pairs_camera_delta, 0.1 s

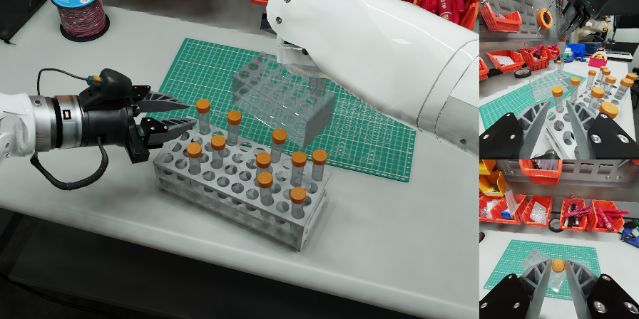R 111 -172 814, 13 -17 98, 98 14 -11, 20. L -81 -62 856, 88 -8 48, 37 75 -55, 26. Camera 765, 0 -60 -80

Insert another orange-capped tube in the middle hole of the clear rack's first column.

R: position x=+1 y=+2 z=+3 rotation rx=-0.1 ry=-0.2 rz=+0.1 grip=-6 | L: position x=-1 y=+2 z=+3 rotation rx=-0.2 ry=-0.3 rz=+0.1 grip=+1
